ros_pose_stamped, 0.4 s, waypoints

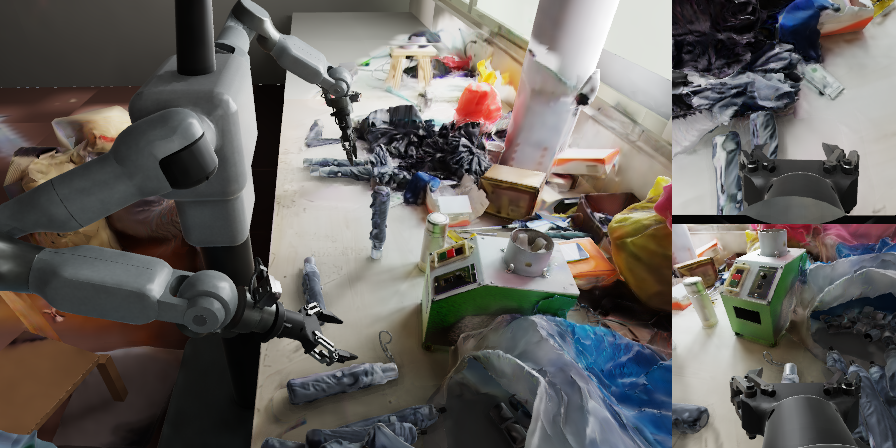R 285 -338 170, 77 21 -60, 25 -97 -2, 89. L 376 528 107, 24 -22 -95, -25 -96 16, 84. Camera 227 -899 864, 5 81 -59, 100 -5 1
right_pose: {position: {x: 0.2853, y: -0.3384, z: 0.1695}, orientation: {x: -0.887, y: -0.108, z: -0.444, w: 0.064}}
right_gripper: {position: 0.0894}
left_pose: {position: {x: 0.3761, y: 0.5285, z: 0.1069}, orientation: {x: 0.980, y: -0.113, z: 0.133, w: 0.098}}
left_gripper: {position: 0.0836}

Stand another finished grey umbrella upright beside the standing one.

left_pose: {position: {x: 0.3542, y: 0.5802, z: 0.1278}, orientation: {x: 0.986, y: -0.057, z: 0.137, w: 0.078}}
left_gripper: {position: 0.0845}
